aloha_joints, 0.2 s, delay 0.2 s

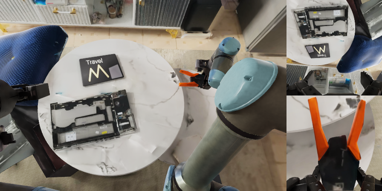R joints 59 -61 115 -144 -91 78, 529 -385 136, 0 -1 -100, 95 -30 1, 68. L joints 72 -127 111 -103 -81 -14, 373 288 610, 50 0 -87, 1 100 1, 88. Camera 146 67 1070, 35 -13 -93, -17 -98 7
[1.251, -2.224, 1.942, -1.799, -1.420, -0.244, 1.00, 1.035, -1.060, 2.001, -2.517, -1.581, 1.356, 0.77]

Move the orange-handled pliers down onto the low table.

[1.251, -2.224, 1.942, -1.799, -1.420, -0.244, 1.00, 0.975, -0.875, 1.869, -2.572, -1.583, 0.982, 0.31]
